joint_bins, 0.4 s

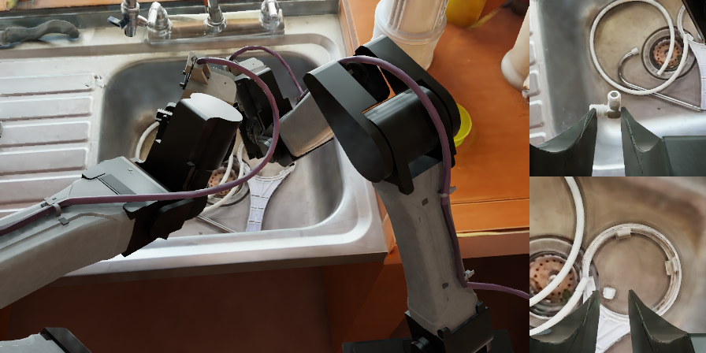R joints 28 128 61 20 9 4, 433 -27 -111, 68 18 -71, 32 -95 6, 22. L joints -44 72 40 -11 -37 -6, 292 90 80, 84 3 -54, -18 -92 -34, 18. Camera -117 4 701, 50 -4 -87, -8 -100 0

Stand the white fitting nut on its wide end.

130 139 126 143 139 146 64 128 128 128 128 128 128 0
